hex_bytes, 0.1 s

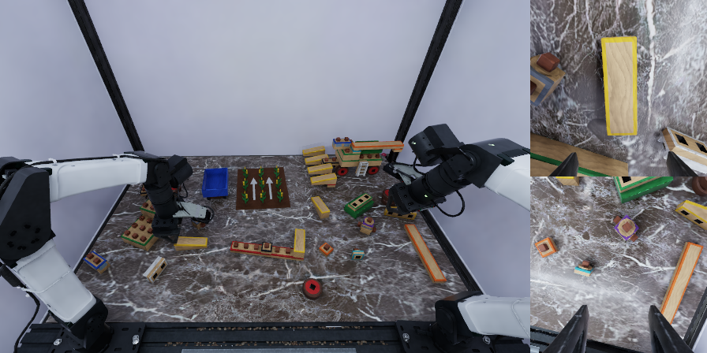R 331 460 421, -11 91 40, 96 0 27, 43. L -272 581 440, -1 100 1, 9 1 -100, 66. Camera 660, -1 65 76, 100 1 0

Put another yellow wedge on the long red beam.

8008008008008008008AB7F980D8567FC80E7F44FF
